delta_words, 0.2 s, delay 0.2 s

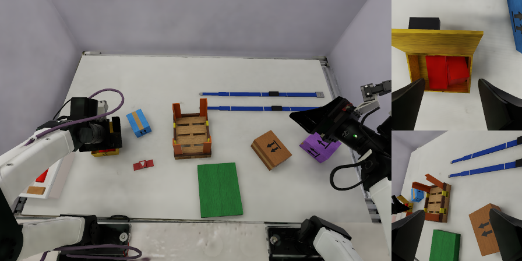R 295 490 286, -45 29 84, 74 65 17, 91. L -312 659 281, -10 90 42, 99 5 14, 74. Camera 706, -1 89 45, 100 1 0

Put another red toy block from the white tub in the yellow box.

R right 0 tipaway 0 open 1 L left 6 up 7 away 5 tipaway 1 tipright 2 close 1
